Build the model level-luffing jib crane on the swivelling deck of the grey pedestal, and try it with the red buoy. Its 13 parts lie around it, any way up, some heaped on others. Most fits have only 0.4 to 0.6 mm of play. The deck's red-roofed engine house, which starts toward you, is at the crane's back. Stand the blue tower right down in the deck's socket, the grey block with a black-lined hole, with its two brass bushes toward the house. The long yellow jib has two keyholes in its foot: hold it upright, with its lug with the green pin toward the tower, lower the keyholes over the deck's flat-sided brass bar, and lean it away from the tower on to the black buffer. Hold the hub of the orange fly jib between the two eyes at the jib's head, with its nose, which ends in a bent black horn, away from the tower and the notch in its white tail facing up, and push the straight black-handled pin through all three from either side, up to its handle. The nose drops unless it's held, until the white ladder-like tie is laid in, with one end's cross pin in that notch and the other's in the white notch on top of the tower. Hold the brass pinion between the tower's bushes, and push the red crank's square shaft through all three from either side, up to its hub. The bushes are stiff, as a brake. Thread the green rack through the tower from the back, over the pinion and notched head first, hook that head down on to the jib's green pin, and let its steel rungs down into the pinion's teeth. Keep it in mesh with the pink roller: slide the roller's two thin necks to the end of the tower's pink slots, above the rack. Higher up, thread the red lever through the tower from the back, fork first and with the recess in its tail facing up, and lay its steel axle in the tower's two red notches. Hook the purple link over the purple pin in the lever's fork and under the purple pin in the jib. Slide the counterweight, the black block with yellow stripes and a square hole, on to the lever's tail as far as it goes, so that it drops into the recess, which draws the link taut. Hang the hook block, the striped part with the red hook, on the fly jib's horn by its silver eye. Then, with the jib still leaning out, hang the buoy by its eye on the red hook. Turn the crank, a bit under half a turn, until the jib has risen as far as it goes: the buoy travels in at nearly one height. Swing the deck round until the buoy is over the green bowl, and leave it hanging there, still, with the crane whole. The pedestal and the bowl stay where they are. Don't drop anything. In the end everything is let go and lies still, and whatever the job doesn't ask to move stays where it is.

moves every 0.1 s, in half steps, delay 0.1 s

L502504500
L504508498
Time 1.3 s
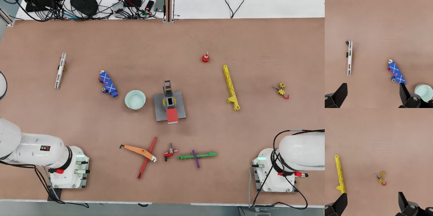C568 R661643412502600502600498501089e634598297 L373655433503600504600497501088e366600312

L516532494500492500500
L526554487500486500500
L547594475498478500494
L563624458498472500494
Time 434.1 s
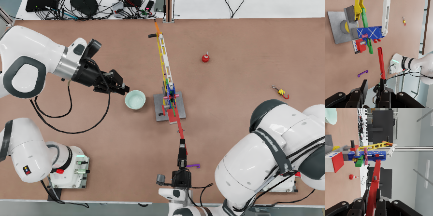C568 R511698296508502600498400502017e572619280 L459657333571569491570428500025e320615262

R500496496
R500496496
hold
hold
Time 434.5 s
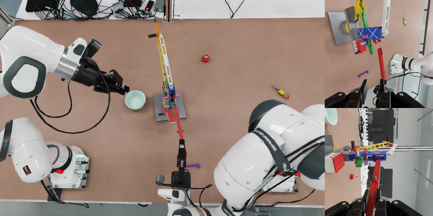C568 R510698296508502600499400502017e572620280 L459657333571570491570428500025e320615262

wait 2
R502500504
R502500506
R500500514498500500490
R501500520
R499500524
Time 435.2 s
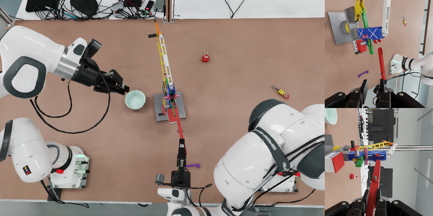C568 R510698297509502600499400503017e572620281 L459657333571570491570428500025e320615262

R499500522498496502490
R497500518
R496500514498494502490
R496500512498492500490
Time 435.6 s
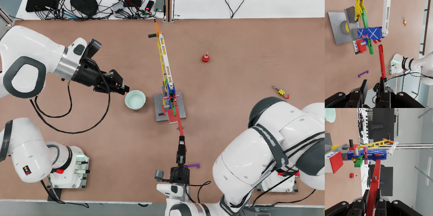C568 R511698299511503599499400503017e572620282 L459657333571570491570428500025e320615262

R496500510498492500490
R496498512498492500490
R496498512498492500490
R496496514500492500490
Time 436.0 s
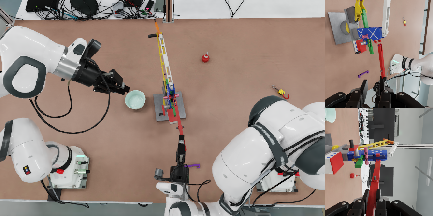C568 R510698300511503599499400503017e572620283 L459657333571570491570428500025e320615262

R496496514500492500490
R498494514500492500490
R498496514498494500490
R498494512498494500490
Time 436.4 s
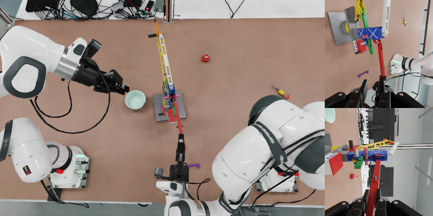C568 R510699301511503599499400503017e572620283 L459657333571570491570428500025e320615262

R496494512498492500490
R496492510500492500490
R496492510500492500490
R498492510500492500490
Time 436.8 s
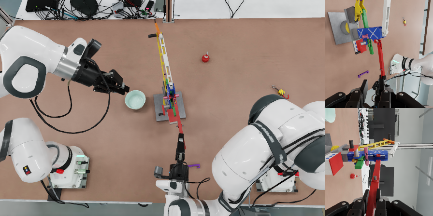C568 R510699302511503599499400504017e572620284 L459657333571570491570428500025e320615262

R498492510500492500490
R498492510500492500490
R498492508500494500490
R500490508
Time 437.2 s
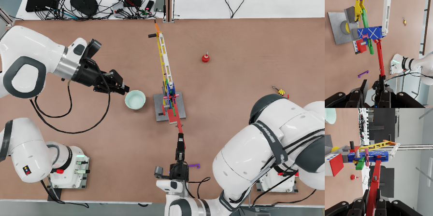C568 R510699302509504600500400504017e573619283 L459657333571570491570428500025e320615262

R498490506
R500492506
hold
hold
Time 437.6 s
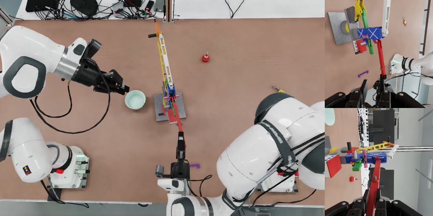C568 R510697304507504600500400504017e575617283 L459657333571570491570428500025e320615262

R500506494
R500506494
R500506494
R500506494
R500506494
R500506496
R500504498
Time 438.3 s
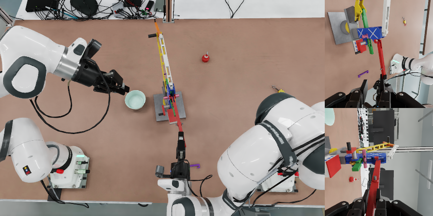C568 R510697303507503600500400503017e575617283 L459657333571570491570428500025e320615262

R500504498
R500504500
R500504500
R500504498
R500504498
R500504498
hold
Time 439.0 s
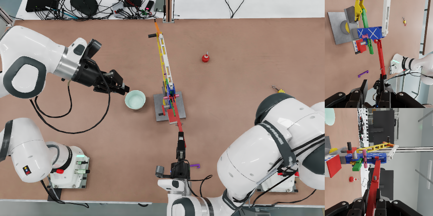C568 R510698303507503600499400503017e575617283 L459657333571570491570428500025e320615262

hold
hold
hold
hold
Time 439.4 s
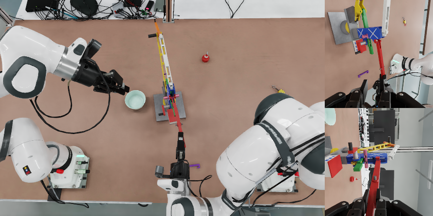C568 R509698303507504600499400504017e575617283 L459657333571570491570428500025e320615262

hold
R504498500
hold
hold
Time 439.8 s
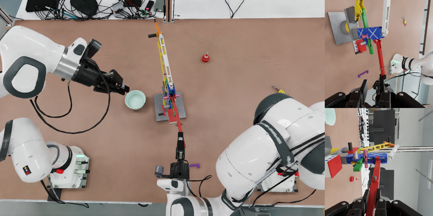C568 R509698303508504600499400504017e575617283 L459657333571570491570428500025e320615262

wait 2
R502500500
R500500502
R500500508
R498500514
R498500516
R497500522
R495500526
R493500530
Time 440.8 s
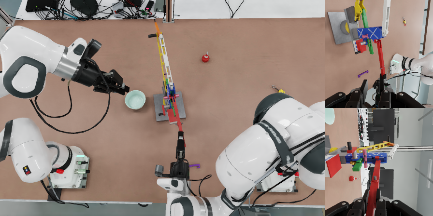C568 R510698304508503600499400503017e575617283 L459657333571570491570428500025e320615262

R493500526
R491500528
R489500530
R487500534
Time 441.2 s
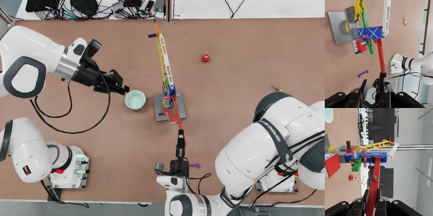C568 R510698306510503599499400503017e575617284 L459657333571570491570428500025e320615262

R485500536
R485500536
R485498536500494500490
R485498536500492500490
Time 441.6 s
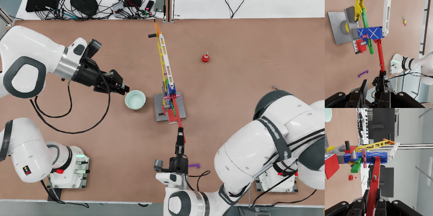C568 R510698309511503599500400503017e575617285 L459657333571570491570428500025e320615262

R485496536500492500490
R485496534500492500490
R487494534500492500490
R487494534500492498490
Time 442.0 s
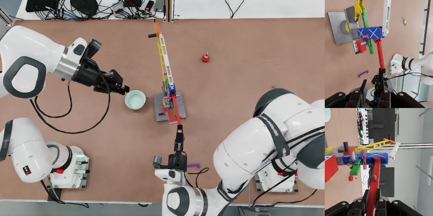C568 R509699312511504599501400504017e575617286 L459657333571570491570428500025e320615262

R487492534500490498490
R487492536500490498490
R487490536500490498490
R487488536500490498490
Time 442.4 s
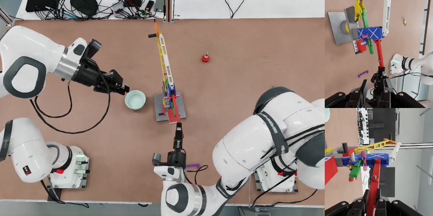C568 R508699314512504599501400504017e575617287 L459657333571570491570428500025e320615262

R489486536500490498490
R489484536500490498490
R489482536500490498490
R489480536500490498490
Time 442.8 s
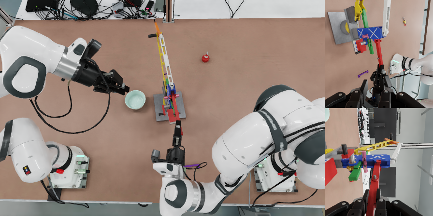C568 R508700317512505599501400505017e575617288 L459657333571570491570428500025e320615262

R489478536500488498490
R491476536498488498490
R491476536498488498490
R493474536498488498490
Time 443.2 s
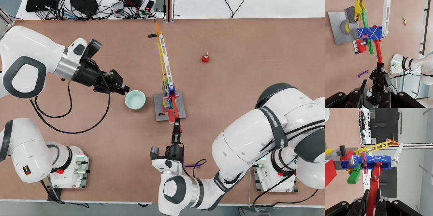C568 R507700320513507599501400507017e576617289 L459657333571570491570428500025e320615262

R493474534498488498490
R493474534498488496490
R493474532498488496490
R495474532498488496490
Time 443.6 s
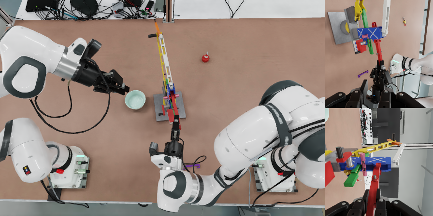C568 R506699323513509599500400509017e578615290 L459657333571570491570428500025e320615262

R495474532498488498490
R495474530498488498490
R495474530498488498490
R495474530496488498490
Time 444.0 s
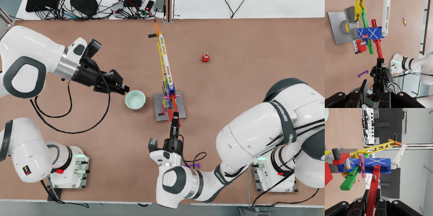C568 R506698326513511598500401511017e580614291 L459657333571570491570428500025e320615262

R495476530496488498490
R497476532496488496490
R499476526498488496490
R499476526498488498490
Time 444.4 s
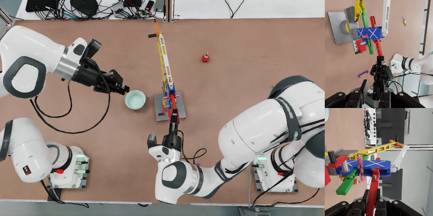C568 R505697329513514598500401514017e582612291 L459657333571570491570428500025e320615262

R499478524498488498490
R499478526498488498490
R501478524500488498490
R501478524500488496490
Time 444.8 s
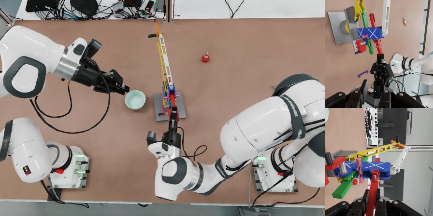C568 R504697331513516598500401516017e584611292 L459657333571570491570428500025e320615262

R499478526500488496490
R497478526498488496490
R497478524500488498490
R497476524500488498490
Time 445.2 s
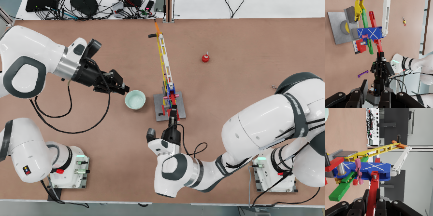C568 R504696333513518598499402518017e585611292 L459657333571570491570428500025e320615262

R497476524500488498490
R499478522500488498490
R499478522500488498490
R499478522500490498490
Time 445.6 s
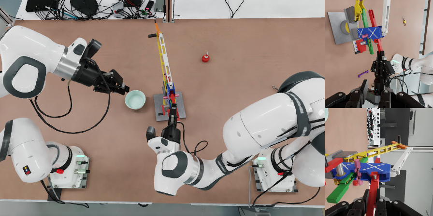C568 R504696334512519597499402519017e586610292 L459657333571570491570428500025e320615262

R499478522500490498490
R499480522500490498490
R499480522500490498490
R500500500500500500490
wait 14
R500500500
R500498500
R500494500
R500492504
R498488510
R498486514
R499484518
R497480522
R497480524
R497478524
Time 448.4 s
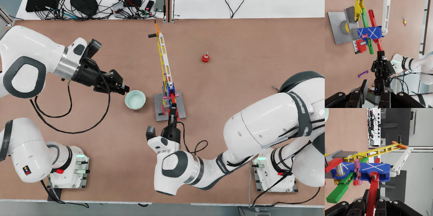C568 R504696334513519597499402520017e586610292 L459657333571570491570428500025e320615262

R497478526
R500500500
R500500500500500500490
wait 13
R500500498
R500498500
R500496500
R500492504
R500488510
R498486514
R499484518500498498490
R499480524
R497480524
R497480526
R497478526
R497478526
R497478526
R497478526
R497478526
R497478526
R497478526
R497478526
R497480526
R499480526
R499480524
R499482520
R499484518
R500486512
R500490508
R500492504500500500490
R502494500
R502494500
R502494500
R500492506
R500488510
R498486514
R499484518502498498490
R499480524
R499480526
R499480526
R497478528
R497478528
R499478528
R499478528
R499478528
R499480528
R499480528
R499480528
R499480528
R499480526
R499480526
R499482522
R499484518
R500486514
R500490510500498500490
R500492504
R502494500
R502494500
R502496498
R500492504
R500490510
R500488512
R499484518
R499482522502498498490
R499480524
R499480526
R499480528
R499480528
R499480528
R499480528
R499480528
R499480528
R499480528
R499480528
R499480528
R499480526
R499480524
R499482518
R500484514
R502488506
R502490500
R504490494502496500490
R504490490
R506488490
R506484490
R506482492
R504478496
R504480502
R502480506
R502480512
R501480518
R501482518
R499482522
R499482526
R499482528
R499482528
R499482528
R499482528
R499482528
R499482528
R499482528
R499482528
R499482528
R499482528
R499482526
R499482526
R499482520504496498490
R500482516
R500482510504496498490
R502482504506496500490
R502482504506496500490
R504482498506496500490
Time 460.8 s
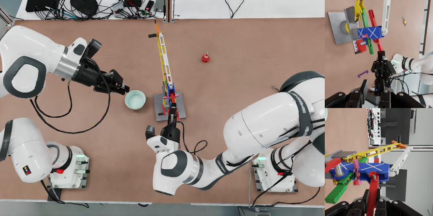C568 R504695335513519597500402520017e586610292 L459657333571570491570428500025e320615262

R502482492506496500490
R502484490506496500490
R502486486506496500490
R502486484504496500490
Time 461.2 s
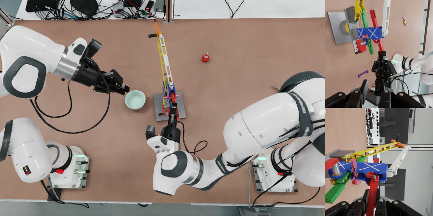C568 R504694334514518597499402519017e586610292 L459657333571570491570428500025e320615262

R500488486504496500490
R500490488
R500492490
R500494490
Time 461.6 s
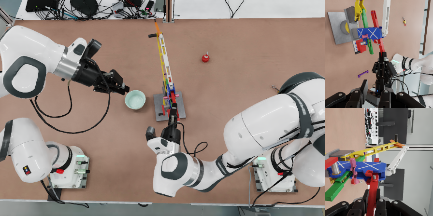C568 R504693333514517598499402517017e586610291 L459657333571570491570428500025e320615262

R500494492
R500494492
R502494494
R502494498
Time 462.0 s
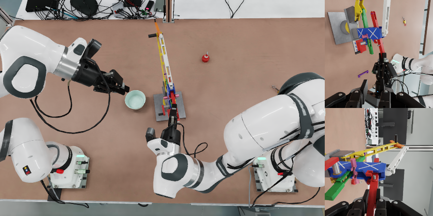C568 R504693333513517598499402517017e586610291 L459657333571570491570428500025e320615262

R502494500
R504496502
R504496502
R504496502
R504496502
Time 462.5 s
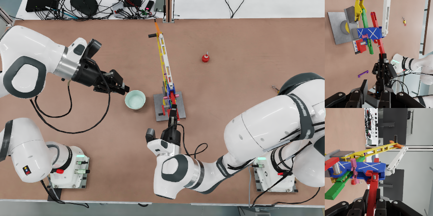C568 R504693332513517598499401517017e586610291 L459657333571570491570428500025e320615262

R502498502
hold
hold
hold
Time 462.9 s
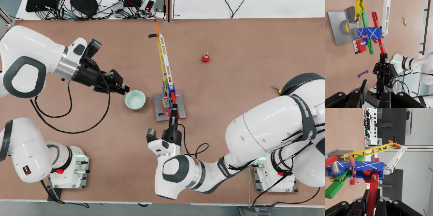C568 R505692332513516598499401516017e587609290 L459657333571570491570428500025e320615262

R496502502
R496502502
R496502504
R496502504
R494502510
R492504514500496500490
R493504518
R493506520
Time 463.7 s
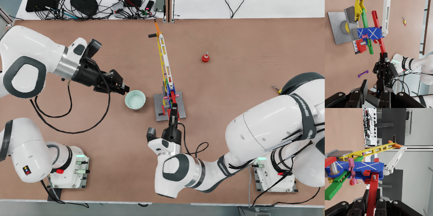C568 R504692333512516598499401516017e587609291 L459657333571570491570428500025e320615262

R494504516
R494504516
R494504516498498500490
R494504514
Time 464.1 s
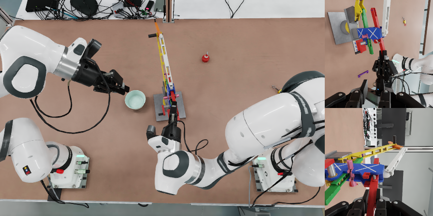C568 R504693336512516598500401516017e587609292 L459657333571570491570428500025e320615262

R496502512
R496500508
R496500506
R496500504
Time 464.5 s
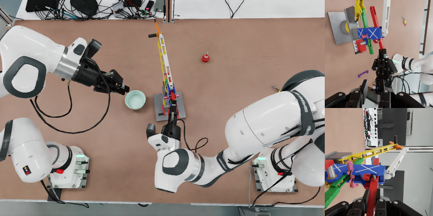C568 R504693337512517598500401517017e587609292 L459657333571570491570428500025e320615262

R496500504
hold
hold
hold
hold
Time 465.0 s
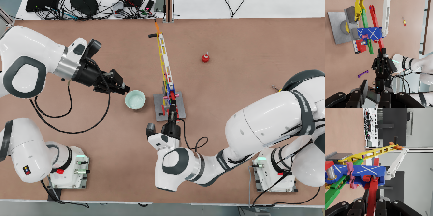C568 R503694338511517598500401517017e587609292 L459657333571570491570428500025e320615262

hold
R500498496
R500498496
hold
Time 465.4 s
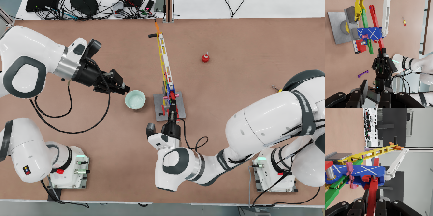C568 R503693338511517598500401517017e587609292 L459657333571570491570428500025e320615262

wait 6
R500500500500500502490
R500502500500500506490
R498502500500500510490
R498504500500500516490
R498504500499500520490
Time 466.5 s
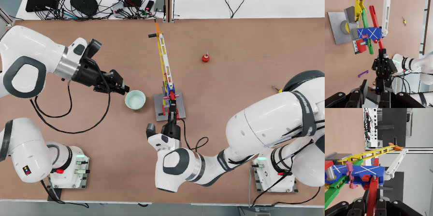C568 R503693337510517598500401517017e588609292 L459657333571570491570428500025e320615262

R498506500499502522490
R498506500499502522490
R498508500499502520490
R498508500499500518490
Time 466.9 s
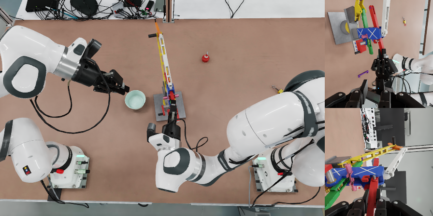C568 R503693337510517598507402516017e588608291 L459657333571570491570428500025e320615262

R498510500498500514490
R498510500496500512490
R498510500498500510490
R500510500498500508490
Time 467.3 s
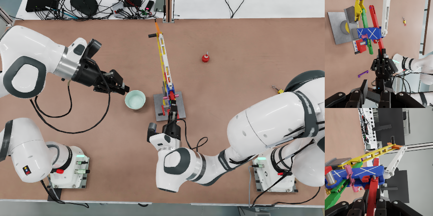C568 R503693337509517598511402516017e588608291 L459657333571570491570428500025e320615262

R502510500498500508490
R504510500498500506490
R504510502498500506490
R506508502498500506490
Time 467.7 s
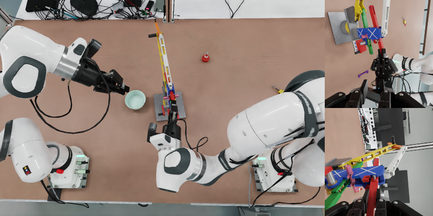C568 R503694337509518598512402516017e588608291 L459657333571570491570428500025e320615262

R508506502498500506490
R508506502498500508490
R510506504498500508490
R510506504498502506490
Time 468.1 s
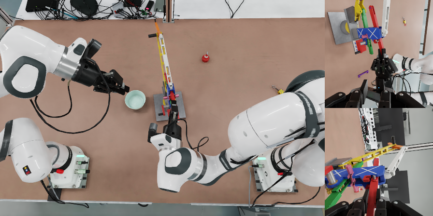C568 R503694337508518598512402517017e589608291 L459657333571570491570428500025e320615262

R508506502
R506508502498502502490
R506508502498502498490
R504510500500502496490
R502510500500502492490
R500508500500502490490
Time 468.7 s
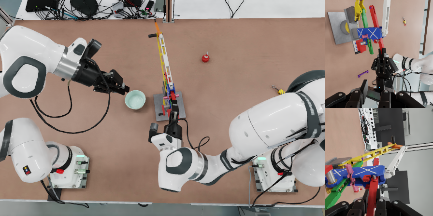C568 R504694337508517598511402516017e589608291 L459657333571570491570428500025e320615262

R498508500502502488490
R498508500502502486490
R496510500504502486490
R494510500504504486490
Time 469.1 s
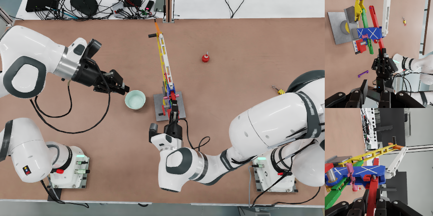C568 R504694337508517598507402517017e589608291 L459657333571570491570428500025e320615262

R494512498504504486490
R490514498504504488490
R488518500504504490490
R486520500504504492490
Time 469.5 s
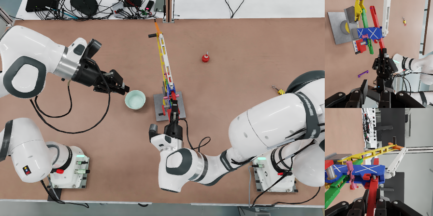C568 R505694337509516598502401516017e589608291 L459657333571570491570428500025e320615262

R486520498502504494490
R486518498502504496490
R486516498
R486516498
